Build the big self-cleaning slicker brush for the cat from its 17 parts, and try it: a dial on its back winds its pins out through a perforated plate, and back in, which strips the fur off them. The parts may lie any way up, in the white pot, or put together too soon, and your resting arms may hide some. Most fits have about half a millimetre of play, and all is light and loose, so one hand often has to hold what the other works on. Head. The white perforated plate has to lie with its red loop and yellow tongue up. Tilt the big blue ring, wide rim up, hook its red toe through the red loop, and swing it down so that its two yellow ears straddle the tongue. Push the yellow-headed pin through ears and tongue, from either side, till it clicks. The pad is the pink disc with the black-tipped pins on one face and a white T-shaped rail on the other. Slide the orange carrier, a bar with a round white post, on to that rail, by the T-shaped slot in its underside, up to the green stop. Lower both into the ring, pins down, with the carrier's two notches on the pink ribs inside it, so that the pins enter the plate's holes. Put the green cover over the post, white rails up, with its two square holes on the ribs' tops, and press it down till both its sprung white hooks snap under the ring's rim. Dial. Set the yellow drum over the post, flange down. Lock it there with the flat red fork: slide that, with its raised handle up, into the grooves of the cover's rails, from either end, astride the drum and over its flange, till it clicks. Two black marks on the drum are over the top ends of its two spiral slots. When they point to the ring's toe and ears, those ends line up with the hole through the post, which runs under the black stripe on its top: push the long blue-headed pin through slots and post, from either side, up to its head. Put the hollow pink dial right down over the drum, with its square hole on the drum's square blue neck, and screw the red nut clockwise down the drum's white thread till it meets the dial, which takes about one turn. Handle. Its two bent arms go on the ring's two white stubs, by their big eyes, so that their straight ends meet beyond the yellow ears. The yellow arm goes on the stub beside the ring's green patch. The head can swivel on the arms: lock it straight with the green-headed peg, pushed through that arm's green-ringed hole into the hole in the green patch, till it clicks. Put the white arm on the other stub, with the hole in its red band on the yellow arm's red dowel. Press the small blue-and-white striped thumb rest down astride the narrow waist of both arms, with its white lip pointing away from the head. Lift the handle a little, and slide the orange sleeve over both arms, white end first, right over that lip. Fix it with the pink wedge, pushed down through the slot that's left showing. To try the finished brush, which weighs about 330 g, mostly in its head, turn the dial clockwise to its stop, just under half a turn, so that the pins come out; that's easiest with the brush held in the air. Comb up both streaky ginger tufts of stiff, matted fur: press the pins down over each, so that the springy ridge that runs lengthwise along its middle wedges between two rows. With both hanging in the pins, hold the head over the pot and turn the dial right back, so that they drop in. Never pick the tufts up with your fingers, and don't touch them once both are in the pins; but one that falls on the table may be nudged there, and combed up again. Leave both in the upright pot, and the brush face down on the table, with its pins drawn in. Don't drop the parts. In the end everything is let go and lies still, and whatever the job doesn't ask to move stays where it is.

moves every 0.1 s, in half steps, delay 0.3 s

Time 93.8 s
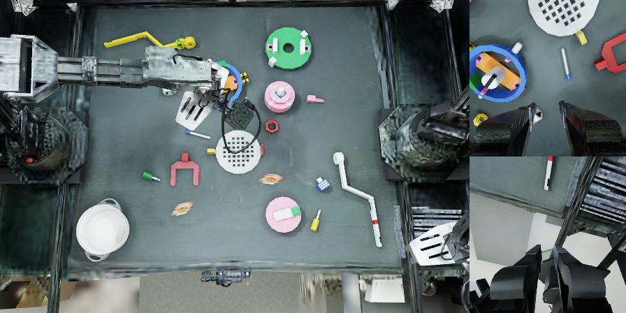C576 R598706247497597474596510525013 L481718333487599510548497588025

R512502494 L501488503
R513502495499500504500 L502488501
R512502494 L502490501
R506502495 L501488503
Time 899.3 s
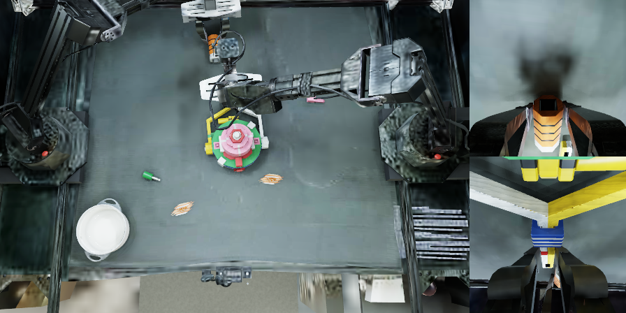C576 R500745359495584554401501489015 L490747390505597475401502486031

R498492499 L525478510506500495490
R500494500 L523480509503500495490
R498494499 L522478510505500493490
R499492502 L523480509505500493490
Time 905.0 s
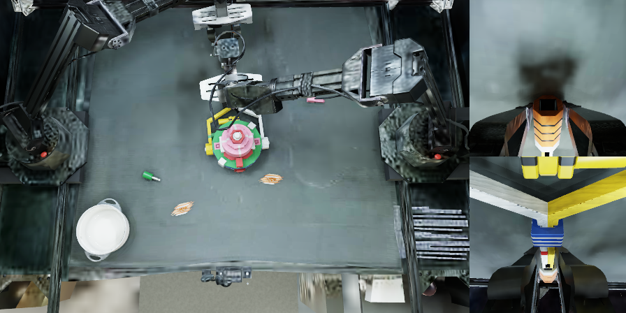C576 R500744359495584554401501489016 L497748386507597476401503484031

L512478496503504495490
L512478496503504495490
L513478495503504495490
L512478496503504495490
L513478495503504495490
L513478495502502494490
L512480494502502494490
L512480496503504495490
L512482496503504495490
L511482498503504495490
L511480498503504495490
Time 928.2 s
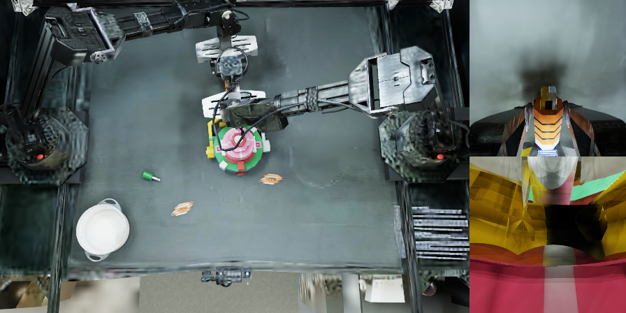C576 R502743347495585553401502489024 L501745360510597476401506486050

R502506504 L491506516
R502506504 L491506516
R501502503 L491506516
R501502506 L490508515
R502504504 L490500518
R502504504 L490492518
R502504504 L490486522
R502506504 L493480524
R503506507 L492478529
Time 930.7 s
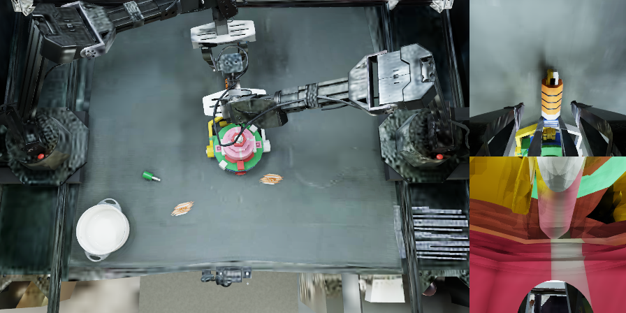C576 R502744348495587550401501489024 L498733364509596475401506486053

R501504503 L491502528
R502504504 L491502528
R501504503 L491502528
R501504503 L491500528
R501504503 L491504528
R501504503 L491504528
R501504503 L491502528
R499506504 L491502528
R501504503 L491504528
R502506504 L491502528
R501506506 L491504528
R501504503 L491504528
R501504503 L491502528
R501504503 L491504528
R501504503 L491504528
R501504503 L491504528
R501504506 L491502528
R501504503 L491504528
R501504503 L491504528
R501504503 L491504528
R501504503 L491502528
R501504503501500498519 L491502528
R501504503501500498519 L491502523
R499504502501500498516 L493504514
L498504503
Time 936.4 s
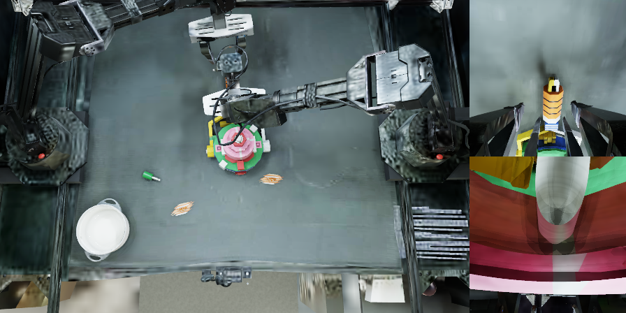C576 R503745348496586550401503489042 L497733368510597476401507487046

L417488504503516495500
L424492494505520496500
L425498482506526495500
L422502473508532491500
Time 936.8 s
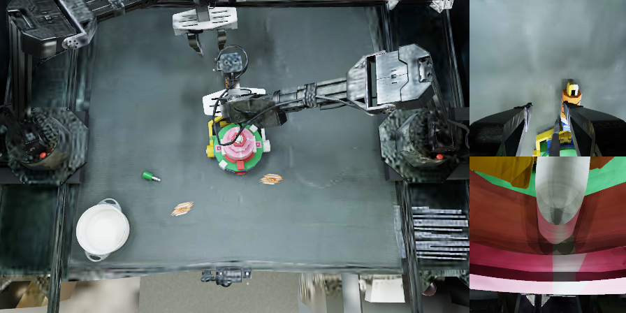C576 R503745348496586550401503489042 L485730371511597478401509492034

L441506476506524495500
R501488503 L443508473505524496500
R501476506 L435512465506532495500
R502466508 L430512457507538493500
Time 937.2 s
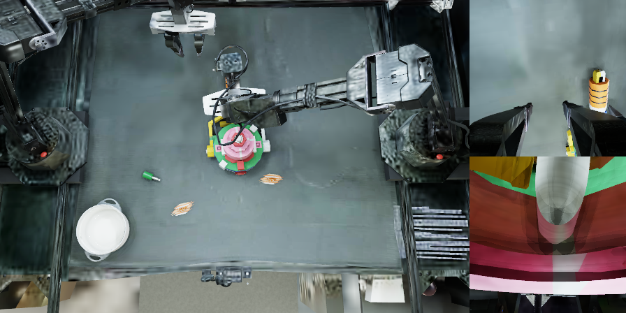C576 R503745348496586550401503489042 L473728369512597481402514510034

R499454512 L432512451510540492500
R509442518498512503500 L442512443509540494500
R523436530498526503500 L448516438507542493500
R538440541498538503500 L461516427506544495500
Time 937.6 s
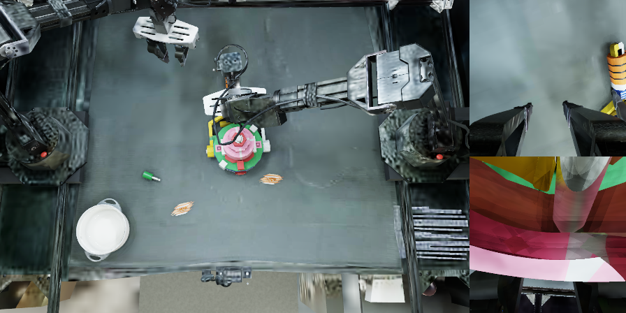C576 R503742348498586550401505487042 L463728363513598484407518532034

R545448543498546503500 L469516422507544493500
R546454539499546504500 L474516419507544493500
R547458535499546504500 L474516419507544493500
R548466529501548503500 L472520420506544495500
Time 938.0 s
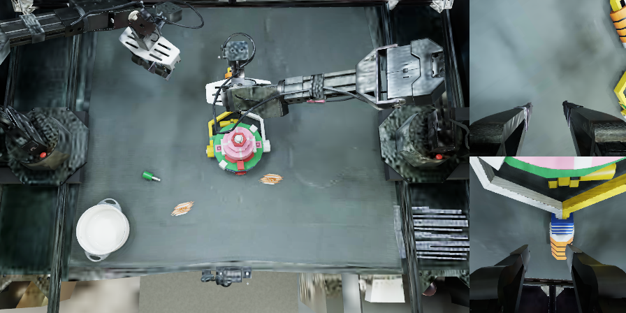C576 R509735352507587548400505505042 L456729353516598488420520556034

R548472521502548501500 L473520423506542495500
R549478514503546499500 L473522423507542497500
R548480511504546498500 L475522424508544496500
R548484509502546497500 L475524427508546496500
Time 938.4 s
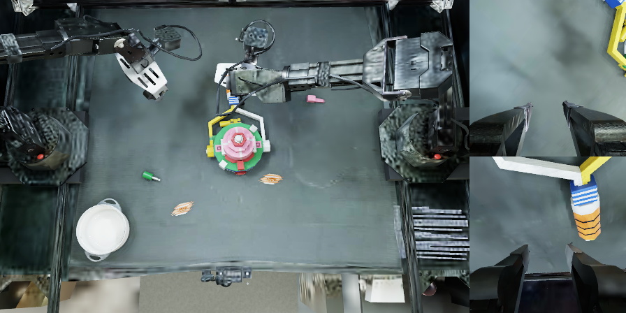C576 R517731356520587545405506532042 L453729341519598490439520577034

R548486509502548497500 L475526431508544496500
R550490508502548497500 L476528437507544497500
R550492508503548495500 L477530438507544497500
R550492505503548495500 L479530439508544496500
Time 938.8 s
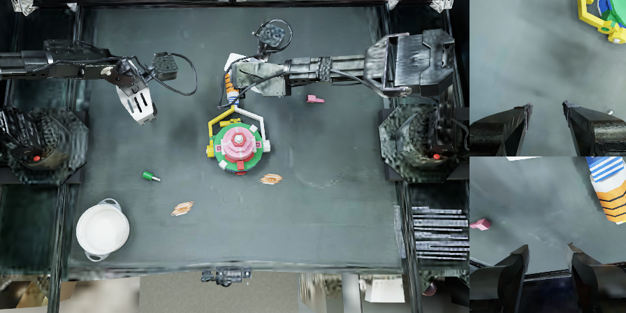C576 R525730356534586539417507556042 L450730330522597491462517591034

R552498502505548493500 L478532441508544496500
R552502499504546491500 L477532442508544496500
R552510495505546489500 L474534443508544498500
R552516492505546486500 L475532444508544498500
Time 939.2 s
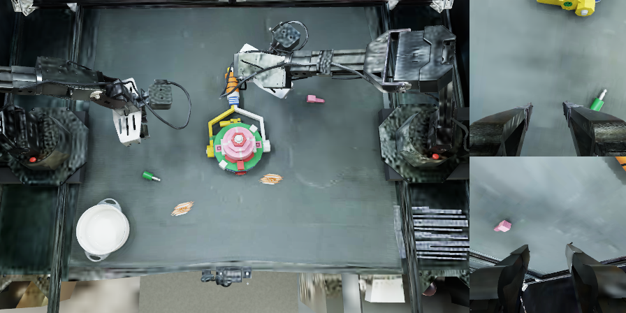C576 R532729356545584530436507577042 L449732320526596490489513599034

R552522488504546483500 L477532442509544497500
R552528485504544483500 L475536441509544497500
R549528485504542483500 L475536444508540498500
R540524488503530485500 L478534458506528502500
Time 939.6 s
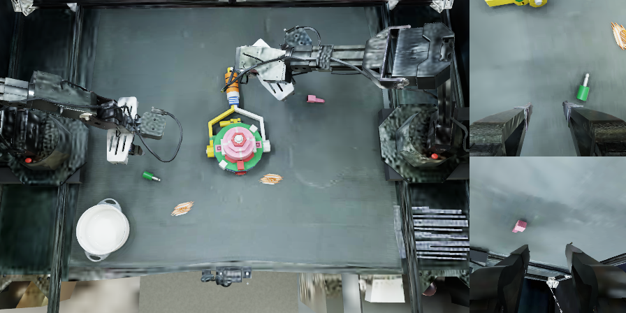C576 R538730354556581520459506591042 L447734310529595489515507599034

R537522489503528485500 L480534469503516502500
R537522489503530485500 L481538475503508507500
R538522487503530485500 L483538476502504508500
R529516493501520488500 L483534483502502508500
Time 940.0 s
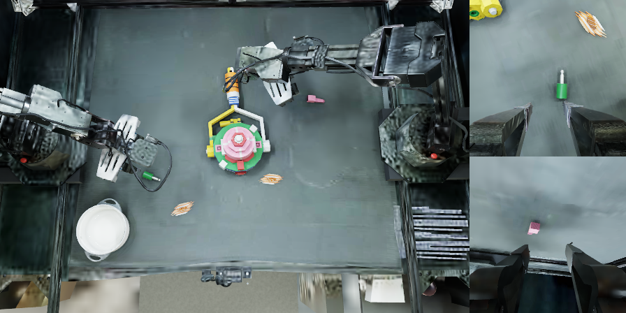C576 R543733352563577511478505597042 L446736302531594487534502594034

R529514493500518490500 L482528495502502508500
R527514492500516490500 L481524499502500508500
R527514492501516491500 L483524500502500508500
R526512494501516491500 L482524502502500508500
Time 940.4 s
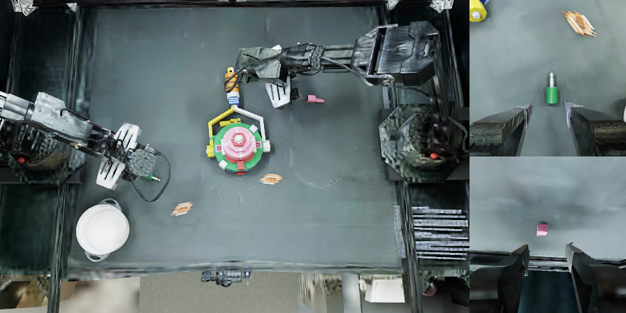C576 R546736350567574504490503599042 L446738299532594486536501593034

R523512494501516491500 L480522501502500508500
R525512493500516490500 L482522502502500508500
R525510495500514490500 L482522502502500508500
R521508498498510492500 L483522500502500508500
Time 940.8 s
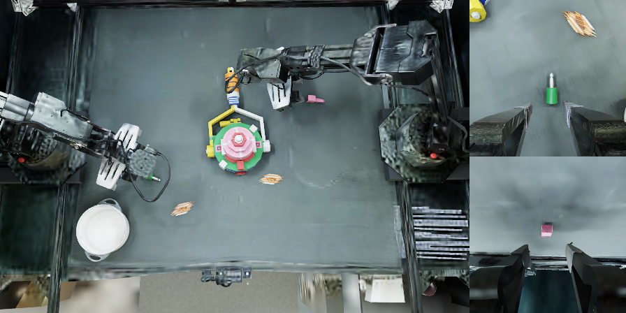C576 R547737349569573500497502600042 L446739299532594486536501593034

R521508498498508492500 L483522500502500508500
R518506498497506493500 L483522500502500508500
R517504500499506494500 L480522501502500508500
R516504499499504494500 L483522500502500508500
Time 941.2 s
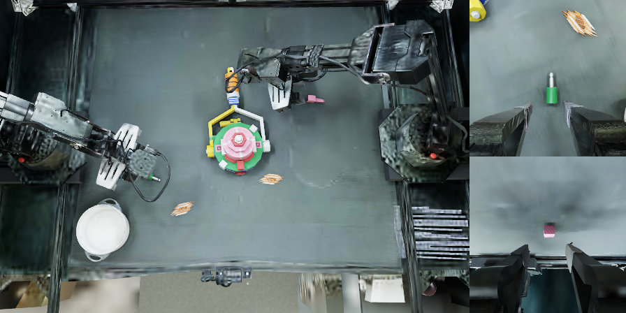C576 R548738348570571498502502600042 L446739299532594486536501593034

R516504499499504494500 L483522500502500508500
R514504500499504494500 L483522500502500508500
R516504499499504494500 L483522500502500508500
R516504499499504494500 L483522500502500508500
R516504499499504494500 L483520500502500508500
R514504500499504494500 L483522500502500508500
R514504500499504494500 L483522500502500508500
R516504499499504494500 L483520500502500508500
R514504500499504494500 L483522500502500508500
R516504499499504494500 L483520500502500508500
R514504500499504494500 L483520500502498508500
R514504500499504494500 L483522500502500508500
R514504500499504494500 L483522500502500508500
R514502500499504494500 L481522499500500510500
R514504500499504494500 L484520499500500510500
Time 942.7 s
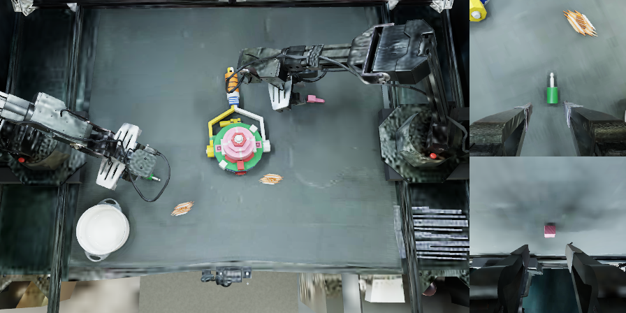C576 R548738348570571497502501600042 L446739299532594487536501593034

R516504499499504494500 L483522500502500508500
R514504500499504494500 L484520501502500508500
R514504500499504494500 L486520500502500508500
R514504500499504494500 L483520500502500508500
R514502500499504494500 L486520500502500508500
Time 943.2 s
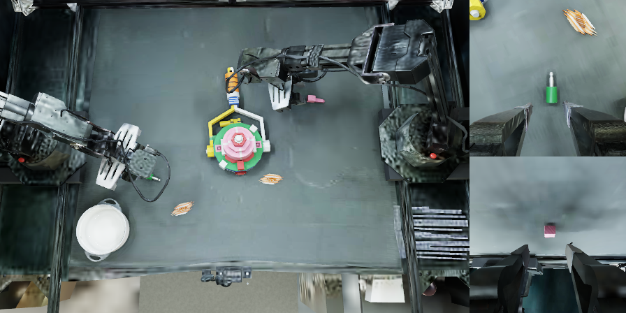C576 R548738348570571497502501600042 L446739299531594487536501593034

R520516499499504494500 L489532498502498508500
R527528499500504493500 L495542494502498508500
R526526501499504494500 L493538495502498508500
R526524501500504493500 L489540495502498511500
R528522502500506493500 L488540496502498511500
R528522502500506493500 L489540495500498510500
R525516503500504493500 L491532496502498508500
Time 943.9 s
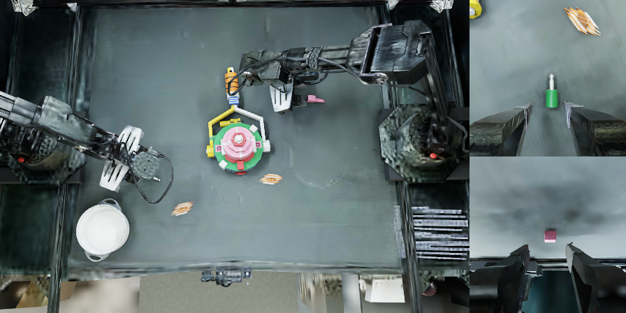C576 R550741348570571498502501600042 L447742299530595487535502594034

R523516502499504494500 L488530496502498508500
R523516499499504494500 L488528496501500506500
R524516500499504494500 L488530496501500506500
R520512499499504494500 L486528500500500507500
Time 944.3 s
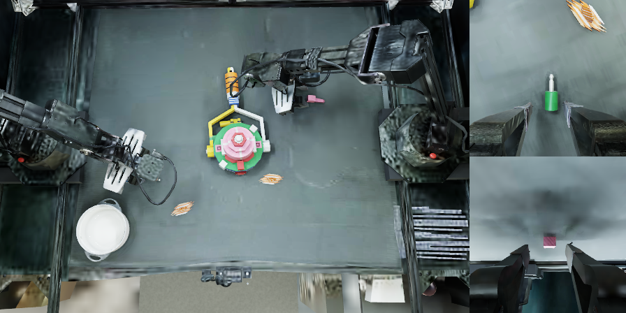C576 R551744348571570498503501600042 L447746298528595488534502594034

R520512502499504494500 L481528499502500508500
R522516500500504493500 L480530501502500508500
R522514500497504493500 L480532501502498508500
R520510499497504493500 L480528501502500508500
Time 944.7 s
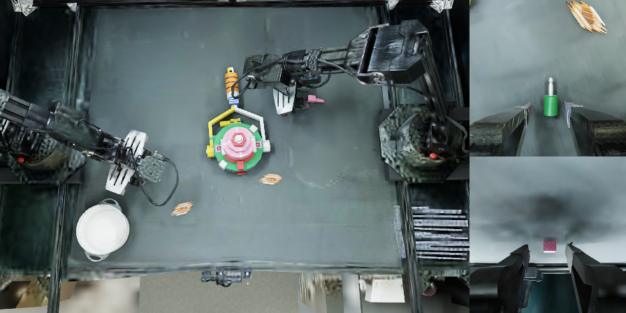C576 R552745348571570498503501600042 L448747298529595487534502594034

R520508499499504494500 L479524502502500508500
R517506500499504494500 L476522503502500508500
R517504500499504494500 L477522501502500508500
R517504500499504494500 L477520501502500508500
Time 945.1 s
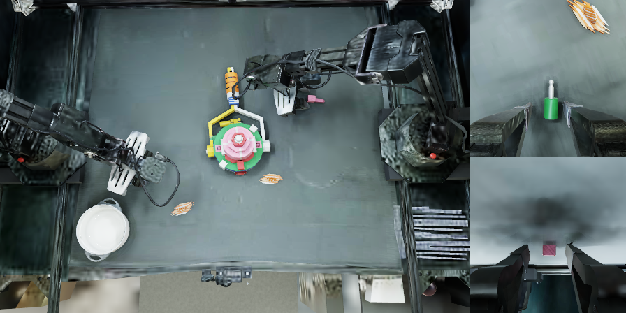C576 R553747348571570498503501600042 L448748298530595487533502594034

R518504498499504494500 L477522501502500508500
R517504500499504494500 L477522501502500508500
R516504501499504494500 L477520501503500509500
R517504500499504494500 L479520502503500509500
R517504500499504494500 L477522501502500508500
R517504500499504494500 L477520501502500508500
R517504500499504494500 L480520501502500508500
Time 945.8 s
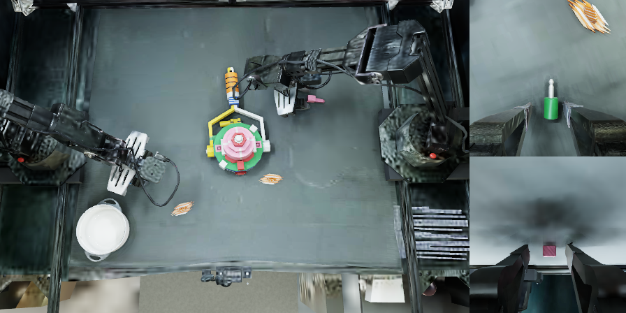C576 R553747348571570498503501600042 L448748298529595488533502594034

R517502500499504494500 L479520502502500508500
R517504500499504494500 L480520501502500508500
R516504499499504494500 L479520502502500508500
R517504500499504494500 L479520502502500508500
R517502500499504494500 L479520502502500508500
R517504500499504494500 L479520502502500508500
R517504500499504494500 L476522503503500509500
R517504500499504494500 L479520502502500508500
R517504500499504494500 L477522501502500508500
R517504500499504494500 L479520502502500508500
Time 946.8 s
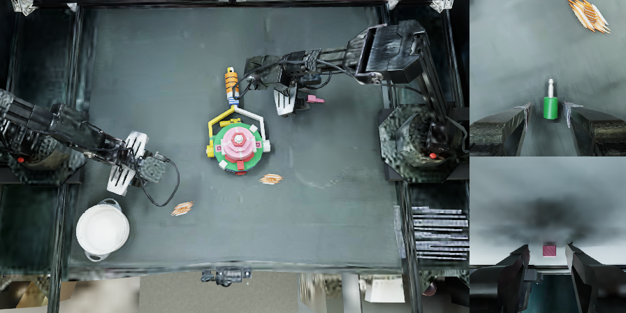C576 R553747348571570498503501600042 L448748298530595488533502594034

R517502500499504494500 L479520502502500508500
R517504500499504494500 L479520502502500508500
R517504500499504494500 L476522503502500508500
R517500500499504494500 L476522503503502509500
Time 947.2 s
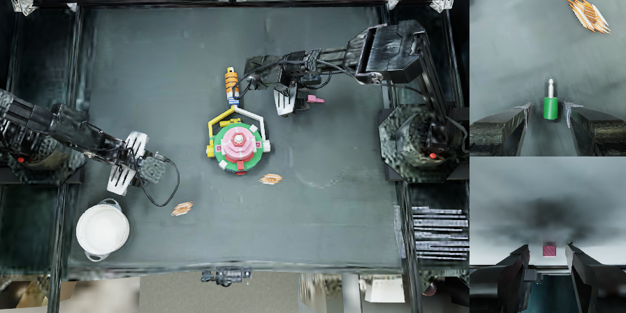C576 R553747348571570498503501600042 L448748298530595488533502594034

R517500497499504494500 L478522504502502508500
R518498498499504494500 L473524503502502511500
R521496498499506494500 L469526506502502511500
R519498496499504494500 L472524505502502511500
R518498498499504494500 L475522505503500509500
R516496499499504494500 L477522506503498509500
R516498499499504494500 L477522506503498509500
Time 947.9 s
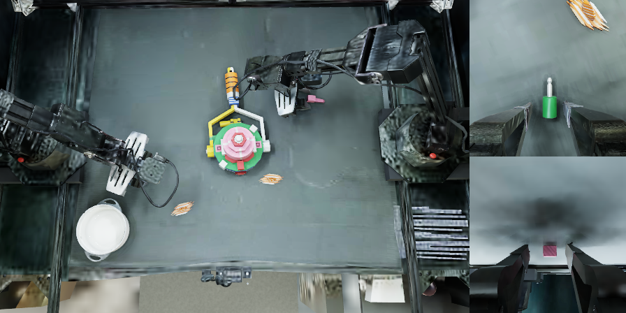C576 R554747348572570497503501600042 L448749297529595487535502594034

R514498500499504494500 L478520504502500508500
R514498500 L476522503500500510500
R513498499 L476522503500500510500
R514500497 L477522506502498508500
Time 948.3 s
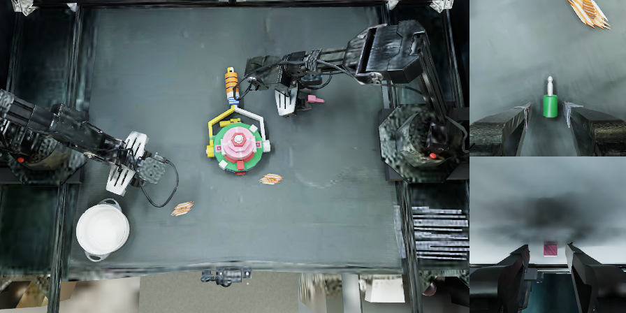C576 R554747348572569497503501600042 L448749298529595488535502594034

R514500500 L477522506503498509500
R513500499 L478520504503498509500
R514500497 L478520504502498508500
R514500500 L478520504502500508500
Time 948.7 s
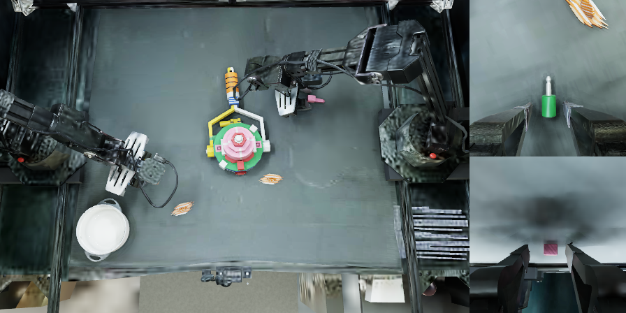C576 R554747348572569497503501600042 L447749298529595487535502594034

R513498499 L478520504502500508500
R513500499 L478520504502500508500
R513500499 L478520504502498508500
R513500499 L478520504502498508500
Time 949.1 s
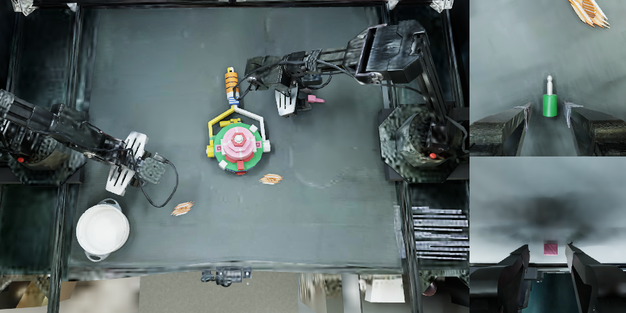C576 R554747348572569497503501600042 L447749298529595488535502594034

R513500499 L478520504502500508500
R513500499 L478520504502500508500
R512500501 L479520505502500508500
R510500500 L479520505502498508500
R506500499 L478520504502498508500
L481518504502498508500
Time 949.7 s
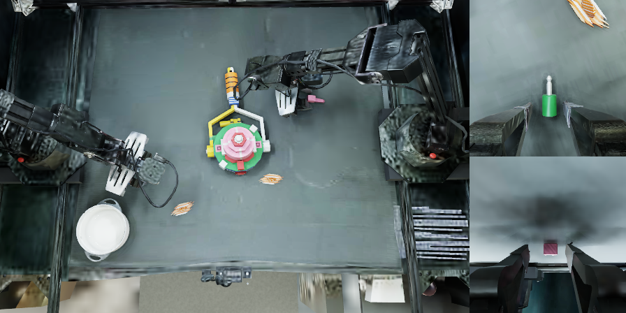C576 R555746348573568496504501600042 L447749297529595487535502594034

L479520505502498508500
L478520504502498508500
L478520504502498508500
R503500499500500500460 L479520505502498508466
R500500500500500500460 L479520505502498508466
R500500500502500501473 L479520505502498508480
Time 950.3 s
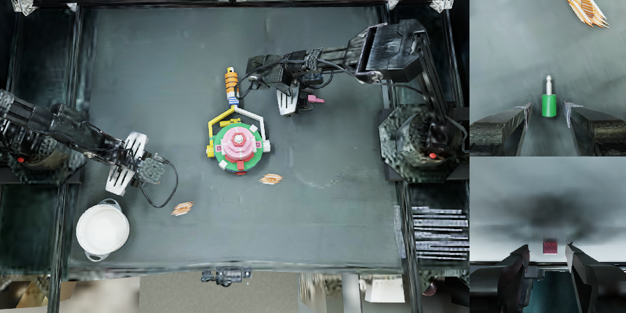C576 R555746348574568496505501600042 L447749297528595487535502594034

R499500502502500501486 L479520505502498508486
R499500502499500502486 L478520504502498508486
R497500501499500502486 L479520505502498508486
L478520504502498508490
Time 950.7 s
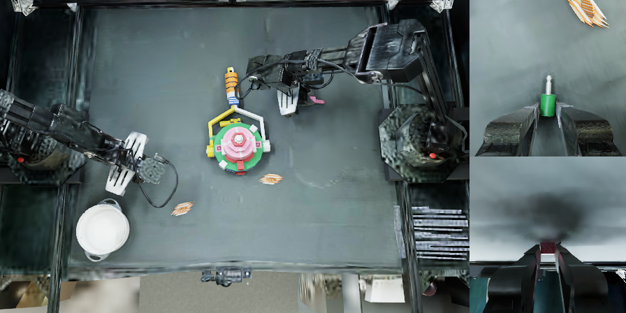C576 R556747348574567496505501600015 L447749297528595487535502594015

L479520505502498508490
L479520505502498508490
L478520504502498508490
L478520504502498508490
L478520504502498508490
L479520505502498508490
L478520504502498508490
L481518504502498508490
L478520504502498508490
L479520505502498508490
L479518505502498508490
L479520505502498508490
L479520505502498508490
L481518504502498508490
L478520504502500508490
L479520505502500508490
L479520505502498508490
L478520504502498508490
L478520504502498508490
L481520504502498508490
L479520505502498508490
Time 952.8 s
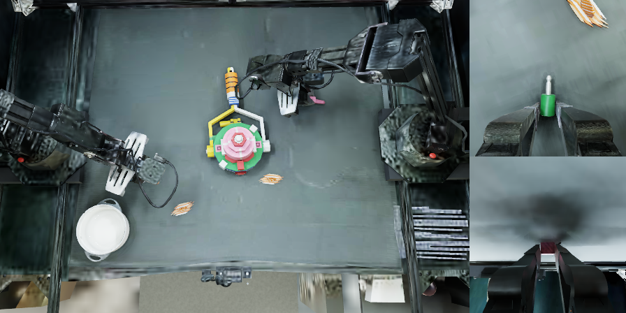C576 R556747348574567495505501600015 L447749297528595487535502593015

L479520505502498508490
L478520504502498508490
L481520504502498508490
R491474503495502507490 L483502503502498508490
R484448506490502515490 L488484504501498506490
R468440514485502529490 L503474507501494503490
R452446520483502539490 L516476511501490503490
R440458520484502545490 L527488524499484504490
R436462522485502546490 L533498530499480504490
R434464522486500549490 L535506534499476504490
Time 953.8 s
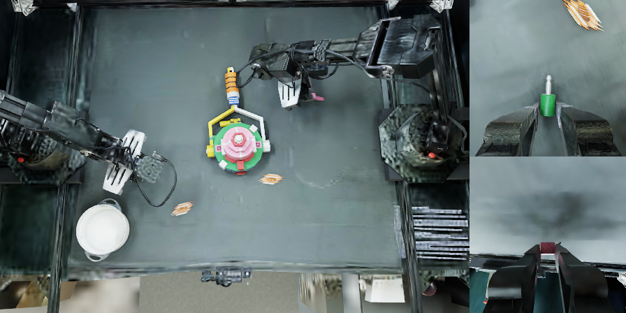C576 R553740349565575487505512599015 L448744298528595488534502594015

R434466522488498550490 L534512531498478506490
R430466524490498549490 L536512532498478506490
R428466523492500550490 L535512534500476507490
R426466526496500551490 L537510531499476504490
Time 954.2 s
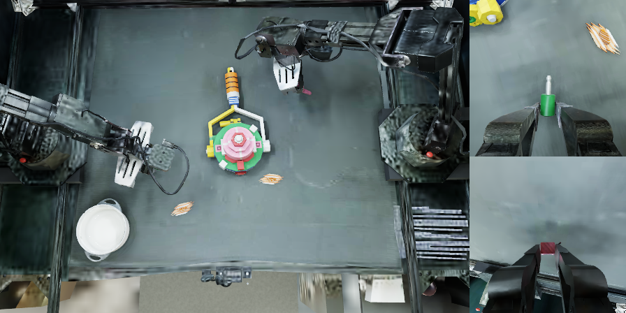C576 R544736352544587478501524597015 L455741303531595490523503597015

R426466526498500552490 L534512531498476506490
R426466526502500553490 L534512531498476506490
R424466525505500552490 L536512532498476506490
R427468525506502551490 L536512532499478504490
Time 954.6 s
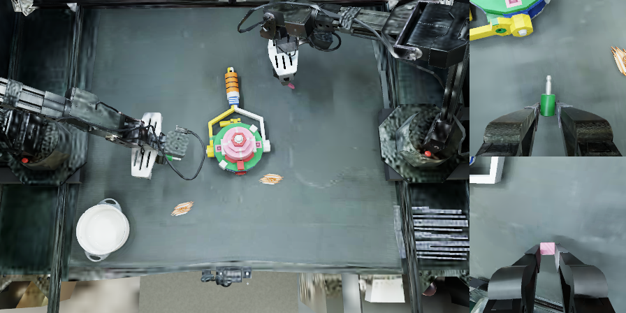C576 R533733356518595473493528596015 L462741308531595493511504599015

R430472524508504549490 L536512532499478504490
R430474524510504548490 L536512532499478504490
R429476526513504548490 L538512533498478506490
R427478525517506549490 L521514522498484506490
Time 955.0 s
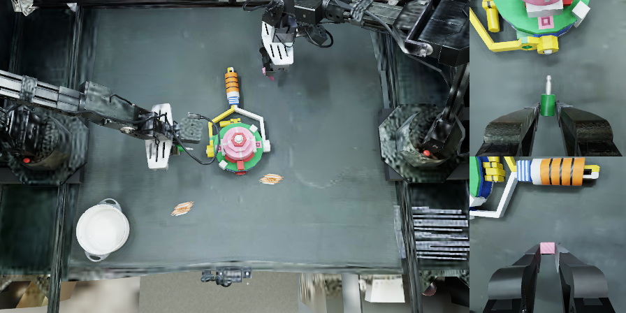C576 R522729361490596476486523596015 L470740314532595497497504600015

R432482524518508544490 L508514510499492504490
R451484517514506532490 L499516502
R459490513512504525490 L497516501
R463494511511504522490 L496516499
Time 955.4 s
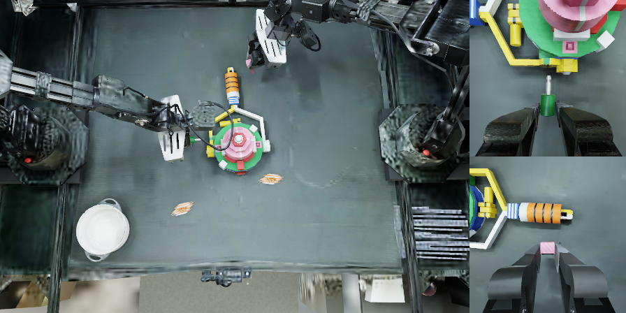C576 R511729365464592484484510598015 L475739318532595499489505599015

R464498509510504521490 L496516499
R469500506507502517490 L496516499
R477500501505502511490 L497516501
R484506499503500507490 L497514501
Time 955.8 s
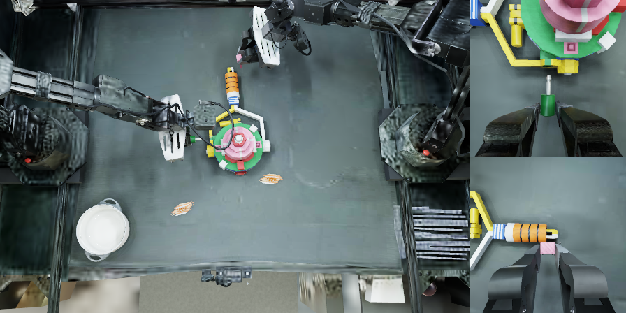C576 R506729368452587491487502599015 L475739318532595499489505599015

R489512495 L494516501
R492516494 L496516499
R492516494 L497516501
R491516496 L496516499
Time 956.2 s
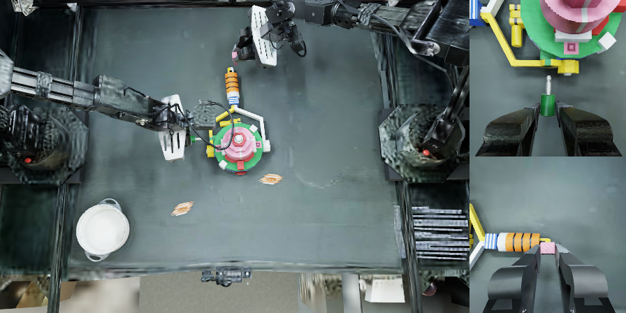C576 R504729369447585494488500599015 L475739318532595499489505599015

R492514494 L496516499
R492510494 L496516499
R493506493 L496516499
R493504493 L496514499
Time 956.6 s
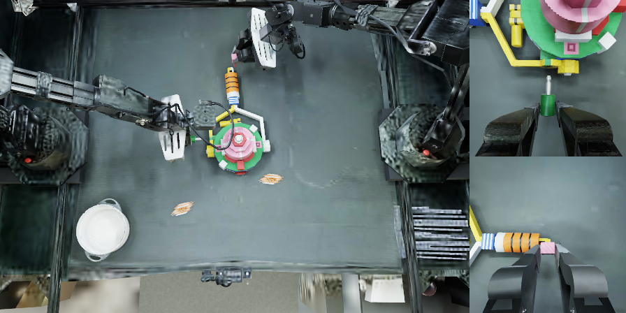C576 R503731369447585494488500599015 L475739318532595499489505599015

R493502493 L494516501
R493502495 L496516499
R493502495 L496516499
R493502493 L496516499
R493500493 L496516499
R493502493 L496516499
R495502494 L496516499
R495500497 L497516501
R495500497 L496516499
